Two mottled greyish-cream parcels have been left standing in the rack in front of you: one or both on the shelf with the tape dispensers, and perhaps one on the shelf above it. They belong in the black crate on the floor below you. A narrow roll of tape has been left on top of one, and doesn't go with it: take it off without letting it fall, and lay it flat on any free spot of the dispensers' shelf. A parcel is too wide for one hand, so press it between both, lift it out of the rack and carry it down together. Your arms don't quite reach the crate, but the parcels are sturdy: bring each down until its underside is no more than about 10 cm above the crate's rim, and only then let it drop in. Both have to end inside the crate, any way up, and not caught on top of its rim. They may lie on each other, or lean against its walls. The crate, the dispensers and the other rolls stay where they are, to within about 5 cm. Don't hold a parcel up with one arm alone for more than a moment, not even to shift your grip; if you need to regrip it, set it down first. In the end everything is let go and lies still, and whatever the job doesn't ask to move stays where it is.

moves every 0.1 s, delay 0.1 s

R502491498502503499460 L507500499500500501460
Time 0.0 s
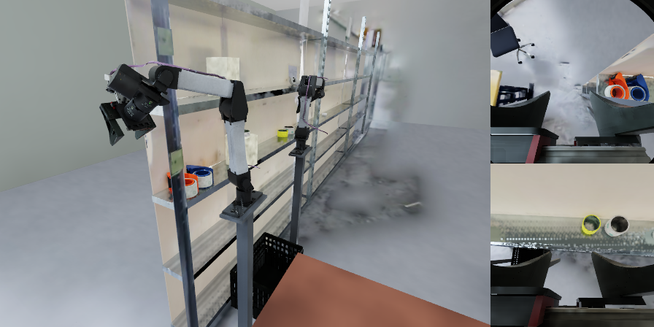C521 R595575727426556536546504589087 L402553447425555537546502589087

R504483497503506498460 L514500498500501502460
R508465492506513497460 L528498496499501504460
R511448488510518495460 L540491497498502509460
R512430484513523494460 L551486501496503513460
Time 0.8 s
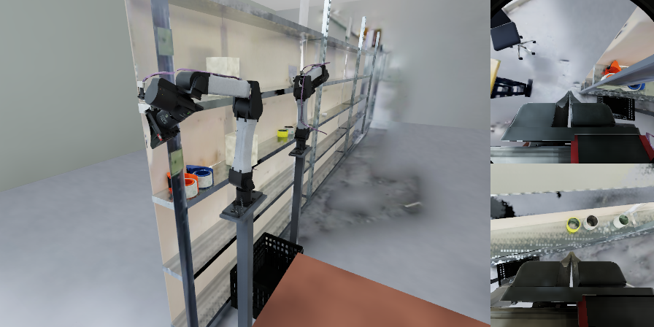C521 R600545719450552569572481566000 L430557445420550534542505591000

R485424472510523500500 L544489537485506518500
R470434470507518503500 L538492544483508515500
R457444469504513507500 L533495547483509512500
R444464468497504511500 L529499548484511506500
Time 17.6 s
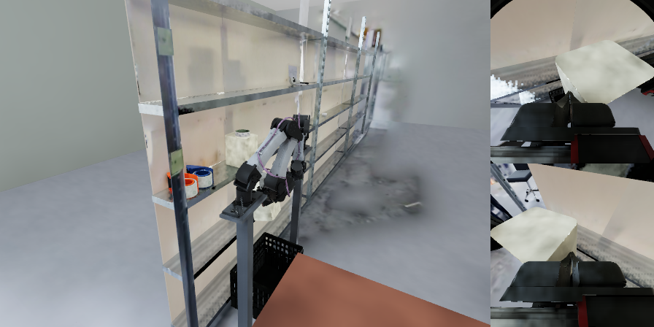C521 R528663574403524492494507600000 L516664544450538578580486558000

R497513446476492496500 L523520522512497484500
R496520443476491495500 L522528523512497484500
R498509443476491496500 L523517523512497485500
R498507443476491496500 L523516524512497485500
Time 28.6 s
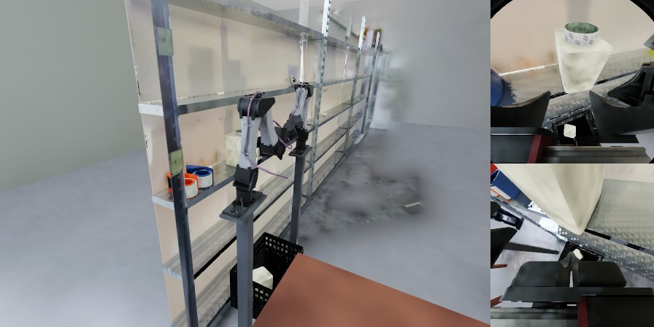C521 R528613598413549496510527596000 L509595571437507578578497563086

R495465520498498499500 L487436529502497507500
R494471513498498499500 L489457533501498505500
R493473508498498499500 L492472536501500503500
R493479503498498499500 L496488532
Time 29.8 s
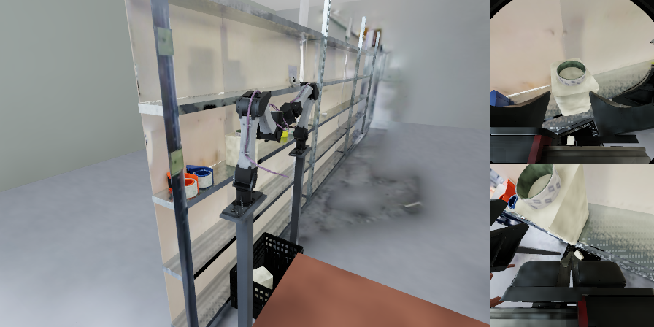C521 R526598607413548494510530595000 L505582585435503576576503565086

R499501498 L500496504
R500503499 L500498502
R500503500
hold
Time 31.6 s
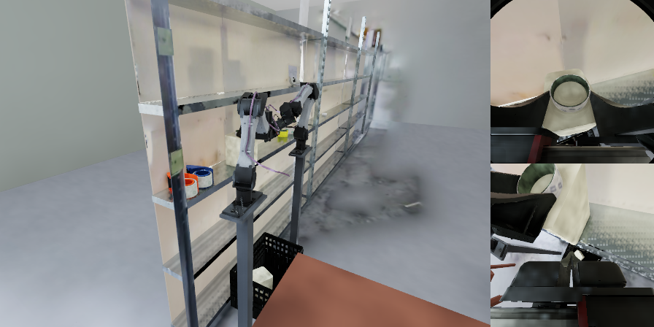C521 R525598606413549493510530595000 L494584598434502575575500566086

L496501507
L495502507
L497503505
L499503503
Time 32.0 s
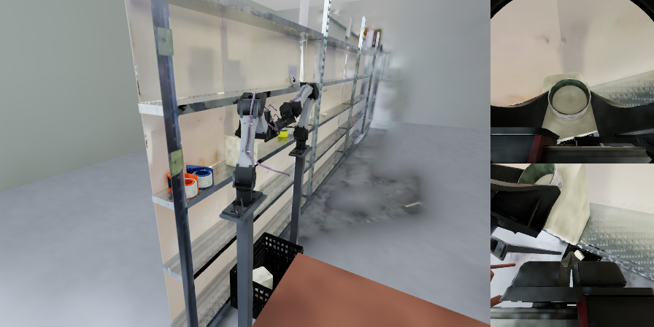C521 R525598606413549493510530595000 L492584600434502575575499566086

L501503501
L501502501
L500503500
L500503500
L500503500
L500502500
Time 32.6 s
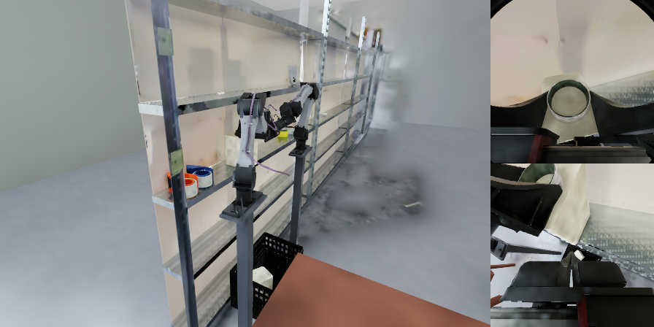C521 R525598606413549493510530595000 L492584601435502576576500565086

hold
hold
hold
hold
L500500500500500500481
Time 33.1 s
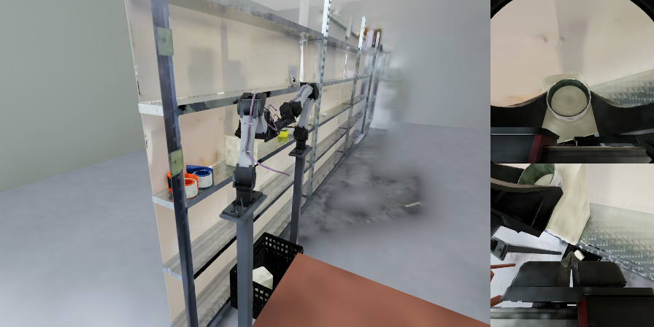C521 R525598606413549493510530595000 L492584601435503576576500565086

L500500500500500500481
L500500500500500500486
L500500500500500500486
L500500500500500500486
L501497497
L501495493500500501490
L501488483502499502490
L502482473503498502490
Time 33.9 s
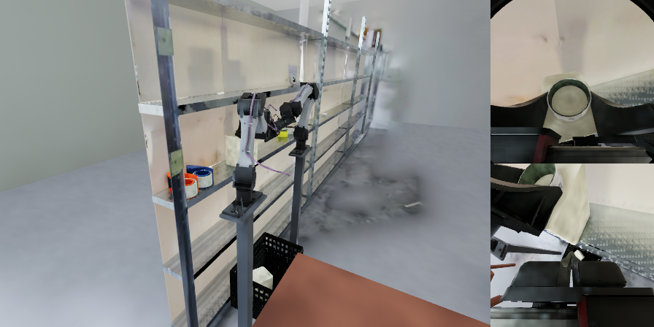C521 R525598606413549493510530595000 L492584601435502576576501565083

L493478456504495502490
L487474445506493501490
L476481440506492500490
L469492441504491500490
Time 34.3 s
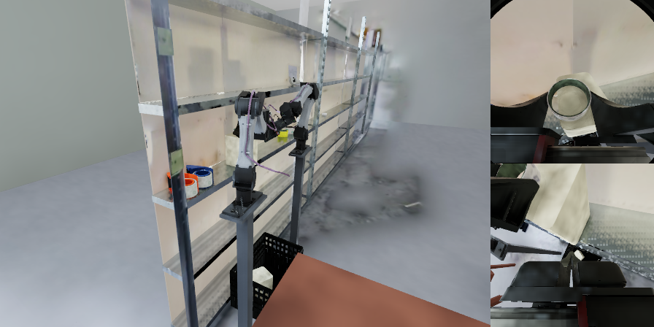C521 R525598606413549493510530595000 L488578588432498573573499568083

L465509446502491499490
L461520450501490498490
L464533458500490497490
L469541466500491496490
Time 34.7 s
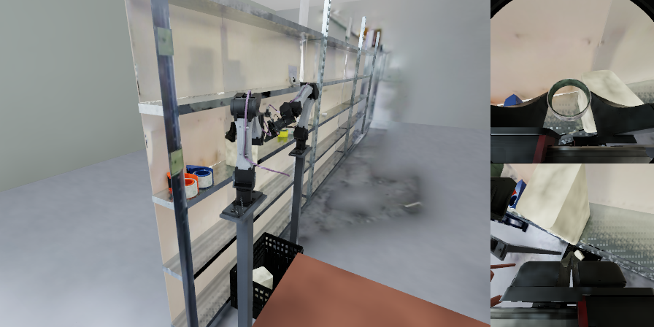C521 R525598606413549493510530595000 L477584573426498567567500574083

L476550476499492494490
L481561482495493494490
L487565487495493493490
L490564490496493493490
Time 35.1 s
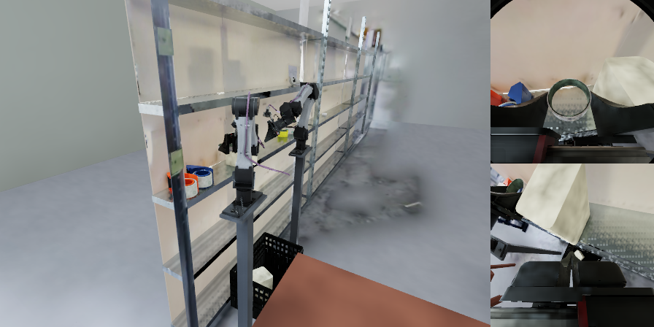C521 R525598606413549493510530595000 L470601568421504561561501579083

L492557490497494494490
L492549490498493494490
L493537490500494495490
L494529492502494496490
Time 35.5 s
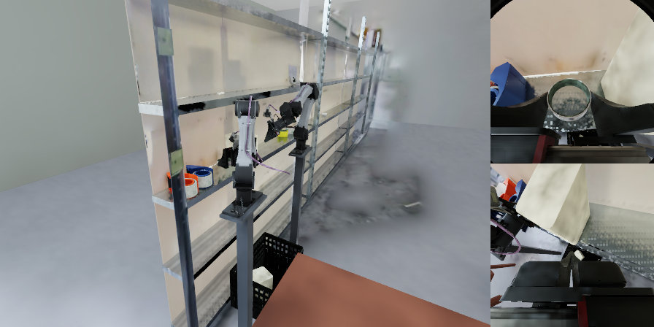C521 R525598606413549493510530595000 L468620567419513558558505581083

L495520494503495497490
L495515495502495497490
L496509496503495498490
L496505496503496498490
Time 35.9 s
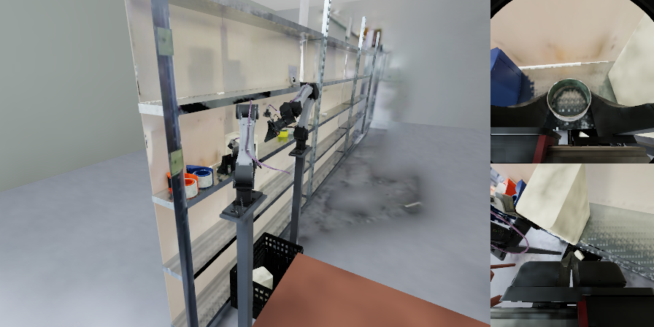C521 R525598606413549493510530595000 L467626567418515556557504582083

L497503495502496499490
L497500495503496499490
L498500494503497499490
L498500494502497499490
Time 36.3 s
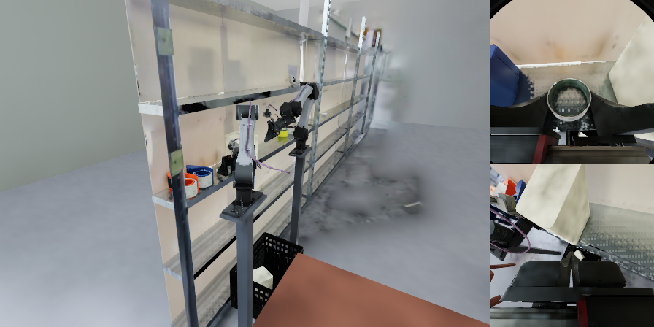C521 R525598606413549493510530595000 L467627567418515555556503583083

L497500493502497499490
L498500494502497499490
L498500494501497500490
L498500494
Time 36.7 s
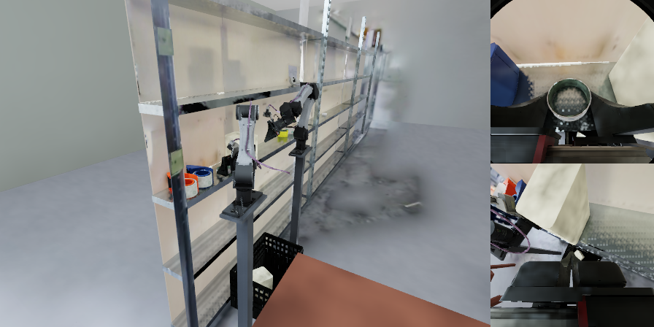C521 R525598606413549493510530595000 L467627567417515554555501583083

L499500495
L500501496
hold
hold
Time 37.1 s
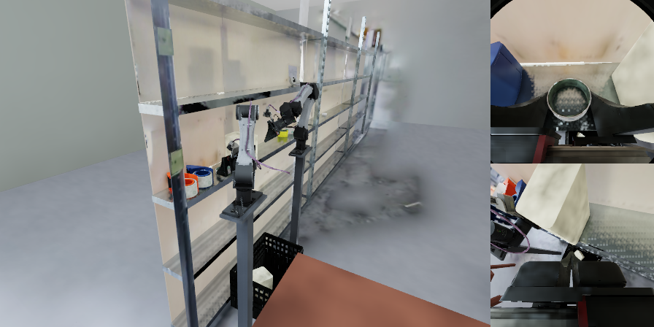C521 R525598606413549493510530595000 L466627565416515553554501584083

hold
hold
L501500500500501500514
L501500500500501500506
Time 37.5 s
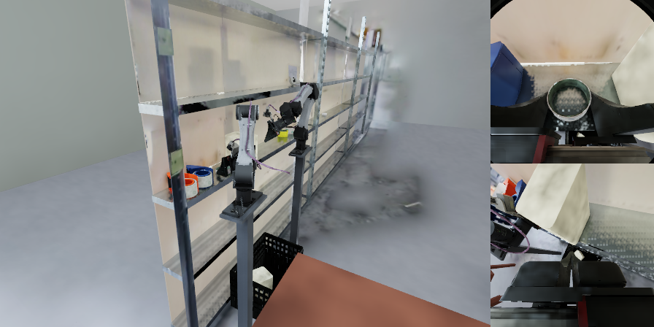C521 R525598606413549493510530595000 L466627565416514553554501584083

L501500501500501500504
hold
hold
hold
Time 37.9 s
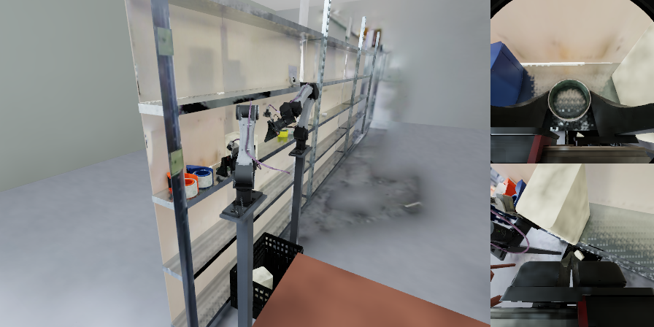C521 R525598606413549493510530595000 L466627565416514553554501584086

L502496500
L504490499
L507478497
L511463497502501499500
L522455499505508494500
L530454499506514489500
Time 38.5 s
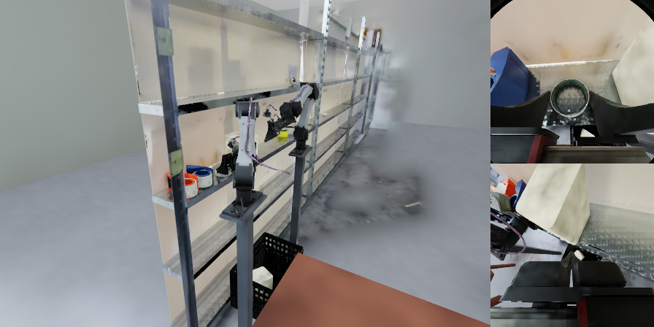C521 R525598606413549493510530595000 L469621562418519554556507583086

L538461499507519484500
L544467502507522480500
L548473503506524478500
L551473504505524476500
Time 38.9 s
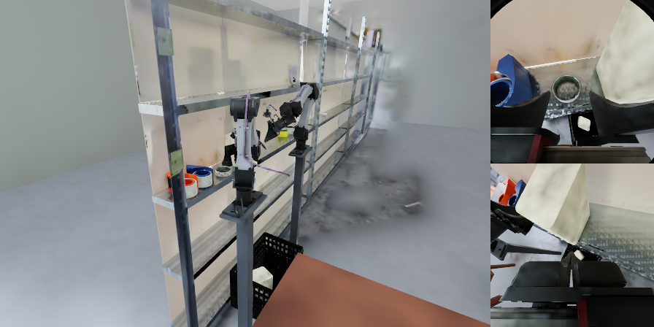C521 R525598606413549493510530595000 L479611559433531567571499571086

L550472510504523476500
L549467519505521477500
L544462526507517479500
L540464525506515481500
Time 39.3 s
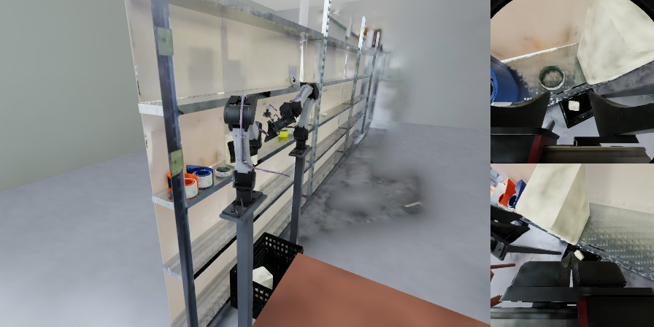C521 R525598606413549493510530595000 L491606561455545577582486556086

L532469520505512485500
L526472516505509487500
L518477511505506491500
L512480509505504494500
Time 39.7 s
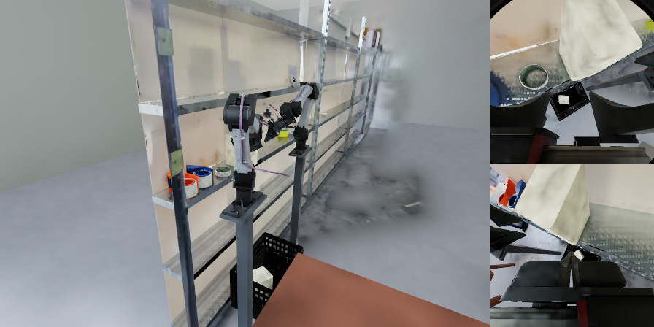C521 R525598606413549493510530595000 L498602564467549581584476549086

L508482507505502496500
L506482506505502497500
L505482506505501497500
L505482506505501497500
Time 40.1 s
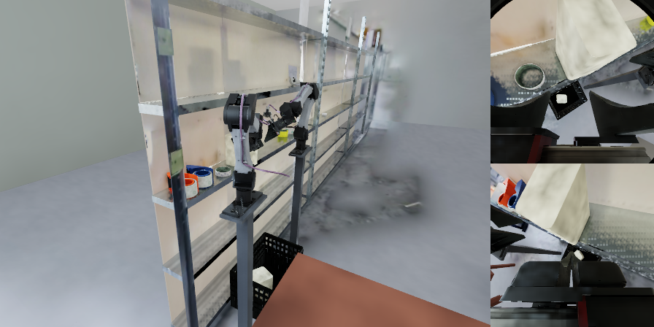C521 R525598606413549493510530595000 L499602565469549581584475547086

L504485505504501498500
L502490503
L501496501
hold
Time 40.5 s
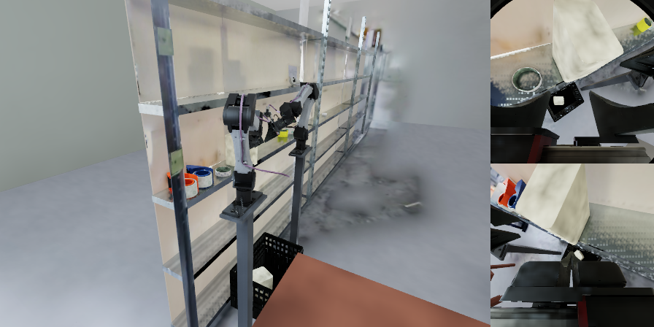C521 R525598606413549493510530595000 L500598566470547583584472546086

hold
hold
L500499500500500500460
L500500500500500500460
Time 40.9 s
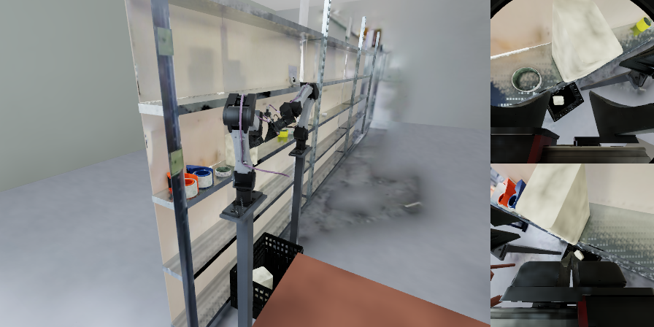C521 R525598606413549493510530595000 L500598566471547583584472546070

L500500500500500500460
L500500500500500500460
L500500500500500500460
L500500500500500500481
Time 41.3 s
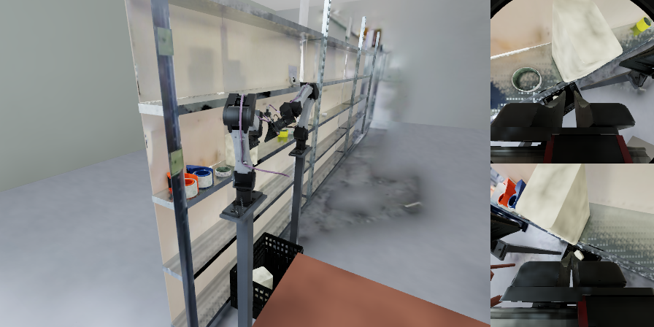C521 R525598606413549493510530595000 L500598566471547583584472546000

hold
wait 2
R496500500 L497500503
R492501501 L495501506
R482501503 L488502514
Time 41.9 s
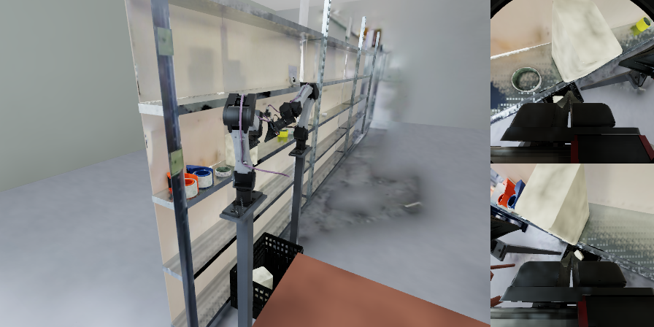C521 R524598607413549495511530595000 L500598567472547584584471545000

R475503504 L480505522
R465505508502497499500 L469509531
R458506511502495499500 L463512535497502502500
R462504510502493498500 L465511532497503502500
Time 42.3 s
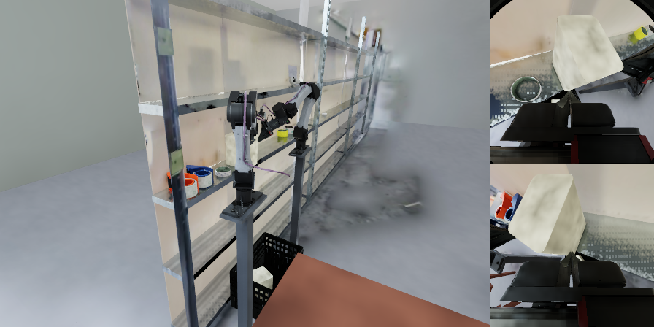C521 R512599613412547500516531594000 L491597576469545584582469548000

R468501506502492498500 L471510527497504502500
R476495498500491500500 L481508519497505502500
R479488493498492502500 L485507514498504502500
R486485490497492502500 L491508508498503502500
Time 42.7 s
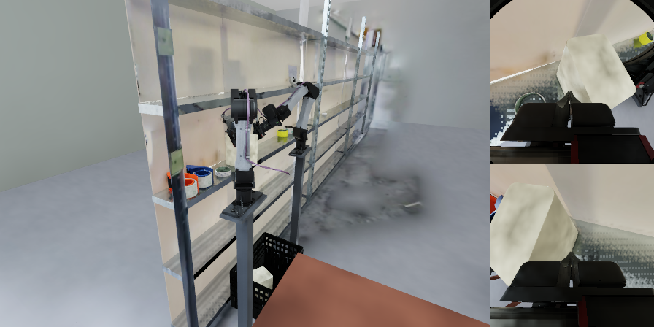C521 R504604618414551500516527595000 L483598583470546584583469546000

R490485488497494502500 L493509504498502502500
R492485487497494503500 L495508502498501502500
R493485488497495503500 L494508501
R493486489497496503500 L494508501
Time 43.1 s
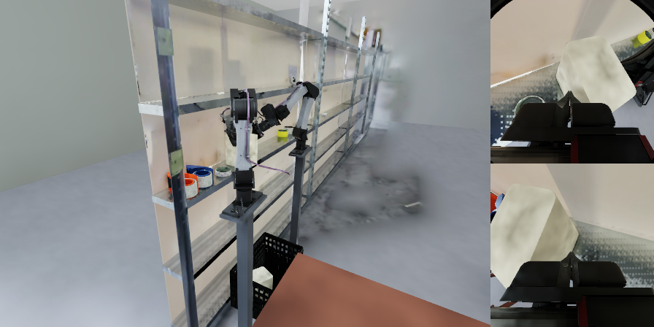C521 R504603618414551498514527595000 L483598584472546584584469545000

R493486489497496503500 L494508501
R494488491497497502500 L495507500
R497493494 L497504500
R497497495 L501502503
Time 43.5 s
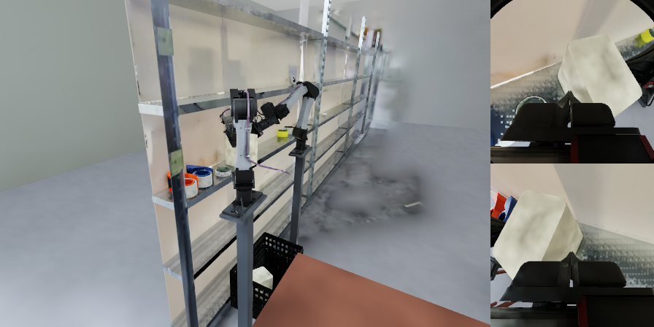C521 R502600615413549494510530595000 L482599584471547584584471545000

R496500494 L504501506
R494499492 L506501508
R494499490 L508499510
R495495487498499502500 L513495510502502499500
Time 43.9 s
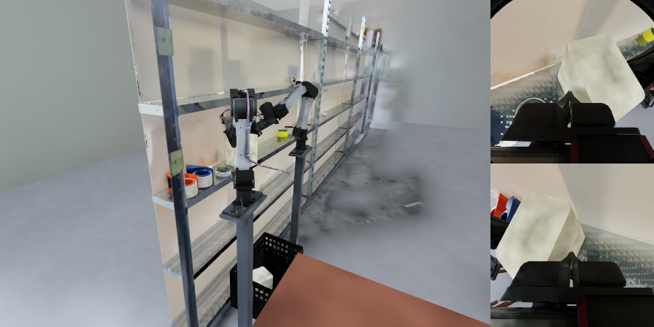C521 R500600614414550494510530595000 L482600586471547583584471546000

R497492485496498502500 L518492510503504497500
R500488479494496503500 L524488511505507496500
R500483472492493504500 L531483514506509495500
R500483473492493503500 L530484513506509495500
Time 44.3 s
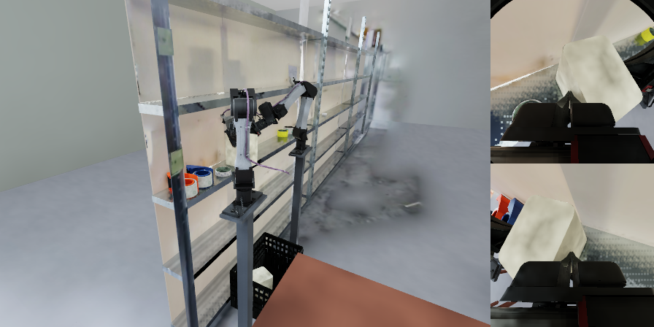C521 R499600613413549493510530595000 L483600587472547584585471545000

R500484475492494503500 L528484512506508495500
R500483475492494503500 L528484512506508495500
R500483476492494503500 L528484512506508495500
R500483476492494503500 L527484512506508495500
R500483475492494503500 L527484512506508495500
R500483475492494503500 L527484511506508495500
R500483476492494503500 L527484512506508495500
R500479475492494504500 L528480512507509495500
R500475473491494504500 L529475513507509495500
R502467470491494505500 L533467512509509495500
R504459467490494507500 L537458512511509495500
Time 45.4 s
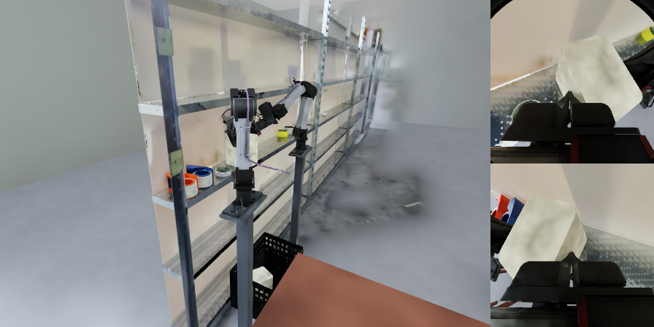C521 R499600612413550494510529595000 L483600587472547583585472545000

R512453462488494509500 L547451508513508495500
R520448456486493510500 L556445504515508495500
R514450458485494510500 L551446507516508493500
R519455456483494510500 L555451503516507491500
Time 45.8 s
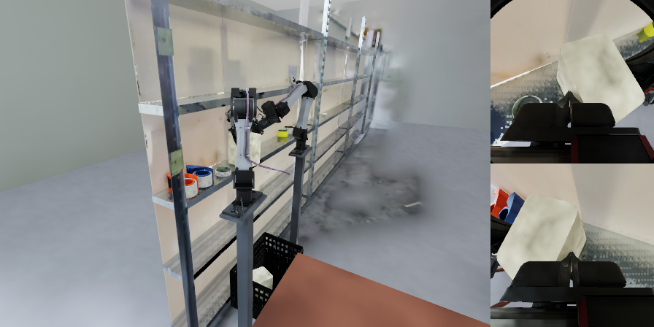C521 R504596610413548496509524597000 L488596585469546583586477545000

R527462451482493508500 L564459498515508490500
R525465453482492507500 L562463499514510489500
R524469454481491505500 L560467498514511487500
R531475453480491504500 L567473495513512486500
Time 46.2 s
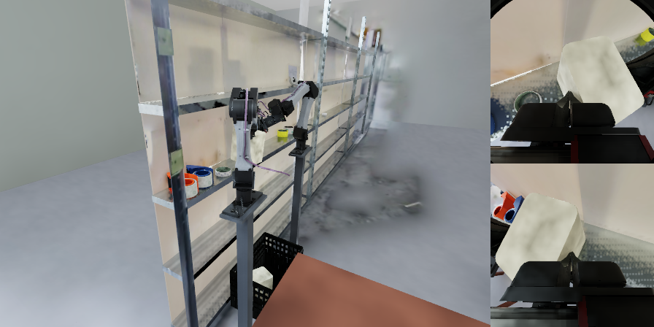C521 R509592607410544499510522597000 L493592583463542583585480548000

R542479449481490503500 L577476490512512486500
R534480454480490502500 L568476494511512485500
R535482455479491502500 L568477493511511484500
R526482460479492501500 L559477497512511483500
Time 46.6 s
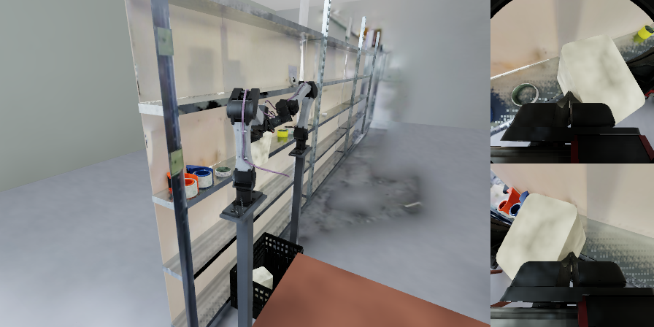C521 R518591603409542498507520598000 L503592578461540583585482549000

R535485458480493501500 L566480493511511484500
R541488459481494501500 L570483491511510484500
R548490458481495501500 L576484487510510484500
R535487465479497500500 L563483492510509483500
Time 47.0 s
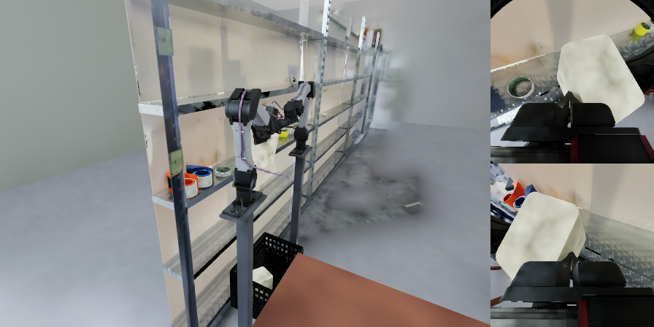C521 R529593598409541495502518598000 L514592573462538584587484547000

R528495469479499501500 L556493497510506482500
R526504472480501501500 L554503499510504482500
R531515473482501501500 L559514498509505483500
R529524475481501500500 L557523500508506482500
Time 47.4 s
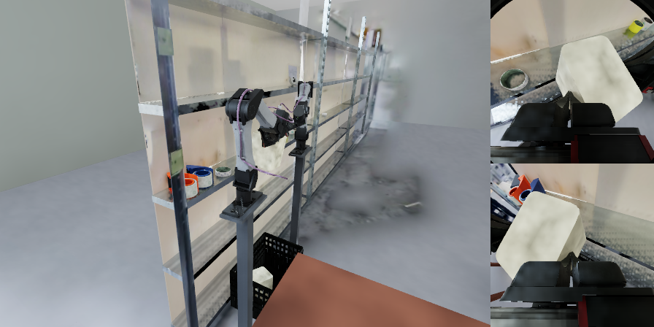C521 R537597595408539493500518598000 L523597570461536585587484546000

R524526477480502501500 L551525503508505482500
R519526480479503501500 L547524505508504481500
R513512481480504502500 L540510505508504482500
R510511483480504502500 L538509507509504481500
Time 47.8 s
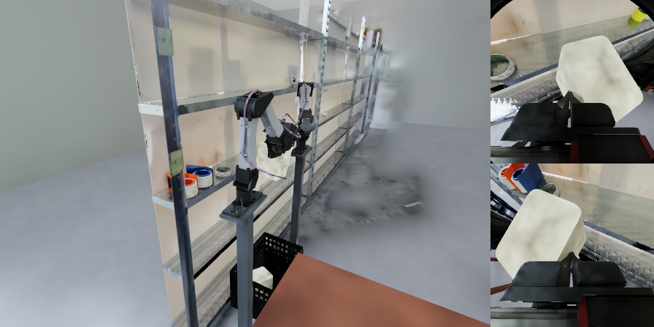C521 R544610594409541491499519598000 L529609569462537585587483546000

R509514483480504504500 L538513509509504482500
R510522484481504504500 L540521510509503482500
R507510484482504504500 L537509508508504482500
R505508484481505504500 L536507509509503482500
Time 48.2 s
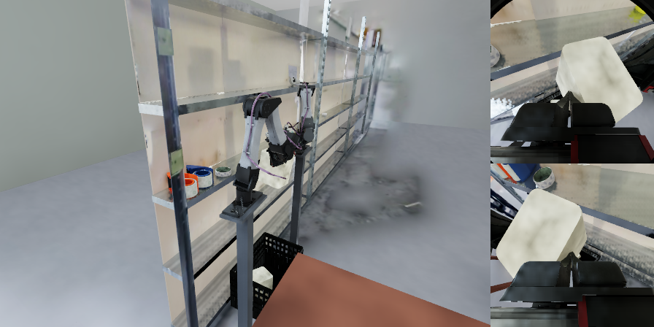C521 R548623594410542490499521598000 L532622569463537585587483545000

R504512485481505505500 L536510512510503482500
R506521486482504505500 L538520513509503482500
R504508485483504506500 L536507511509503482500
R503507485483505506500 L536505513509503482500
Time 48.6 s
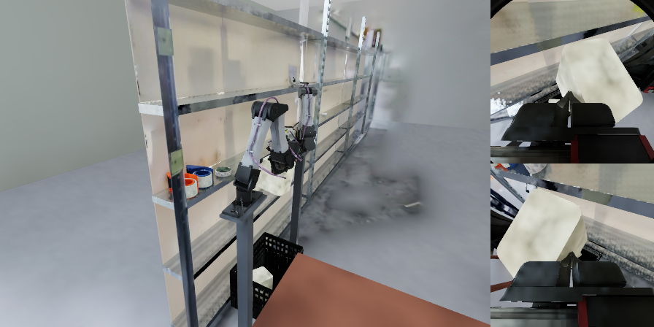C521 R550633594410543490500523597000 L534632569464537586587481545000

R502512487483505507500 L537509517509503482500
R502520488484505507500 L539518519509503482500
R500508489485505507500 L539505519509503482500
R499508491486505507500 L540503521509503482500
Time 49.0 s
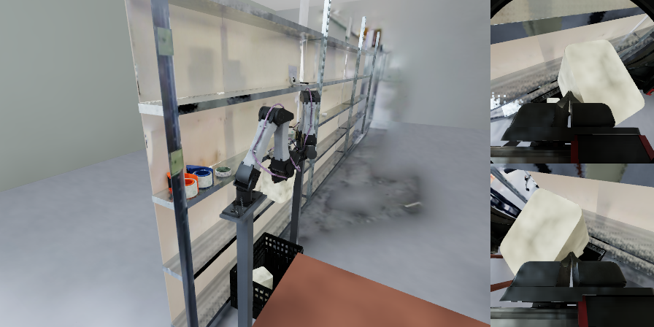C521 R553645594411544489501526596000 L535645570465538585587480545000

R498512489486504508500 L540506523510503482500
R499520490486504508500 L541514525510503482500
R497508488487504508500 L540502524510503482500
R496507486486504508500 L538502523509503482500
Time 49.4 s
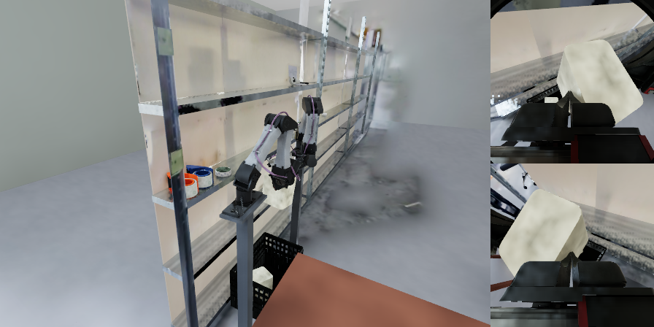C521 R554657597411545490502526596000 L538655572466538586587478544000

R496511481485504508500 L535507523509503483500
R497519481485504508500 L534516524509503483500
R497507478485503508500 L533505523509503484500
R497507477484503508500 L532505523509503484500
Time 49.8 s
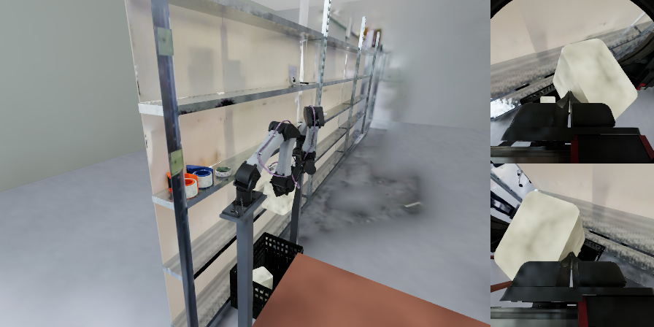C521 R554668598411545491504526596000 L540666573468539586587476543000

R497512478484503508500 L531507525509502484500
R497520478484503507500 L530515527509502484500
R496508476484503508500 L529503526509502485500
R496508476484503507500 L527503527509501485500
